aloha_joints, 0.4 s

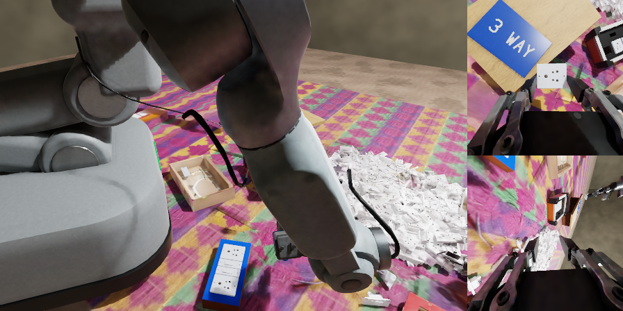R joints -31 19 -60 70 -70 20 50, 344 -326 170, 37 78 -51, 4 54 84, 43. L joints 35 -16 30 -84 -62 32 22, 439 403 177, 32 -30 -90, -45 -88 13, 58. Camera -5 -793 663, 28 81 -51, 95 -32 0
[0.609, -0.280, 0.515, -1.464, -1.080, 0.558, 0.385, 0.57, -0.549, 0.324, -1.049, 1.225, -1.225, 0.347, 0.866, 0.43]

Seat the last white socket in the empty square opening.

[0.528, -0.336, 0.588, -1.500, -0.929, 0.542, 0.495, 0.16, -0.549, 0.324, -1.049, 1.225, -1.225, 0.347, 0.866, 0.43]
